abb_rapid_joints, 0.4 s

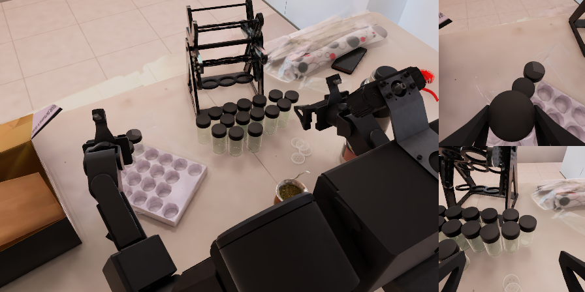R joints 3 5 -3 -112 -6 -1 42, 439 -238 181, 93 -1 -38, -2 -100 -2, 99. L joints 21 -20 2 84 25 -18 -53, 559 292 177, 79 -22 -57, -26 -96 1, 44. Camera -118 344 897, 58 -30 -76, -47 -88 0
T_ROB_R: MoveAbsJ [2.6,5.1,-2.5,-112.4,-6.3,-0.9,42.0], vmax, fine, tool0;
T_ROB_R: g_MoveTo 99.1;
T_ROB_L: MoveAbsJ [21.2,-20.4,2.4,84.4,25.1,-18.4,-52.6], vmax, fine, tool0;
T_ROB_L: g_MoveTo 44.1;

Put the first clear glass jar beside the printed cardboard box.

T_ROB_R: MoveAbsJ [2.5,5.4,-2.8,-112.5,-6.6,-0.8,42.2], vmax, fine, tool0;
T_ROB_L: MoveAbsJ [13.6,-23.4,8.5,103.5,31.9,-15.4,-65.1], vmax, fine, tool0;
T_ROB_L: g_MoveTo 0.0;
